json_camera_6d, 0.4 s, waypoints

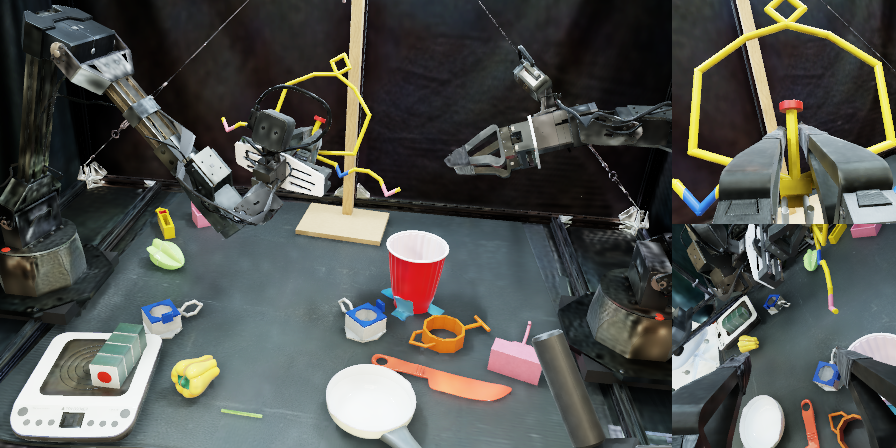R 169 -83 874, -93 17 31, 33 8 94, 63. L -35 -143 997, 47 -65 60, 88 37 -29, 8. Camera 618, 4 -88 -47
{"right": {"position": [0.169, -0.083, 0.874], "rotation": [-0.138, -0.981, 0.134, 0.331, 0.082, 0.940], "gripper": 0.063}, "left": {"position": [-0.035, -0.143, 0.997], "rotation": [0.036, -0.664, -0.747, 0.883, 0.371, -0.287], "gripper": 0.008}}

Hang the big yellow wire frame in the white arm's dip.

{"right": {"position": [0.169, -0.083, 0.874], "rotation": [-0.138, -0.981, 0.133, 0.331, 0.081, 0.940], "gripper": 0.063}, "left": {"position": [-0.011, -0.223, 0.982], "rotation": [-0.129, -0.342, -0.931, 0.969, 0.157, -0.192], "gripper": 0.000}}
